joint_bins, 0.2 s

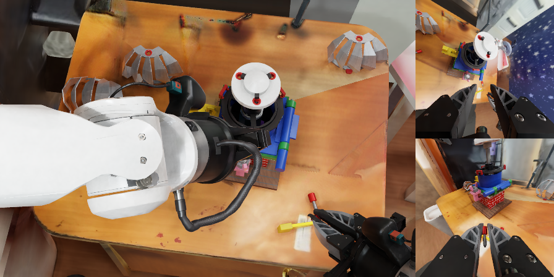R joints -21 -35 -58 -102 68 -43 -22, 312 -152 83, 65 59 -48, 61 -78 -13, 11. L joints 1 -50 26 -117 -147 -7 34, 374 -34 226, 35 -52 -78, -6 -84 54, 28. Camera 95 19 924, 39 -1 -92, -2 -100 0

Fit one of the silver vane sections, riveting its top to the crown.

124 135 140 132 122 132 146 0 134 139 131 125 133 129 112 87
